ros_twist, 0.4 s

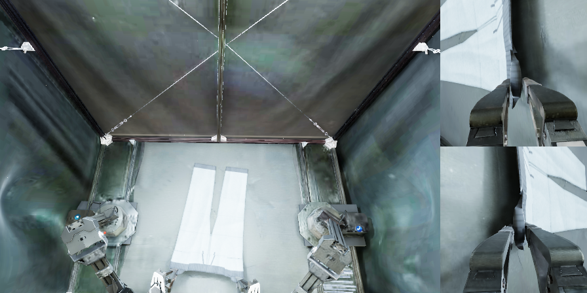R -232 -82 63, 62 52 -59, 73 -8 68, 10. L -204 169 68, 54 -54 -65, -72 9 -68, 11. Camera -225 13 1247, 45 -1 -89, 1 -100 2

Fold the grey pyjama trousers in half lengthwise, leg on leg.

right_twist: {linear: {x: -0.002, y: 0.000, z: 0.000}, angular: {x: 0.00, y: 0.00, z: 0.00}}
right_gripper: {position: 0.000}
left_twist: {linear: {x: 0.000, y: 0.000, z: 0.000}, angular: {x: 0.00, y: 0.00, z: 0.00}}
left_gripper: {position: 0.000}
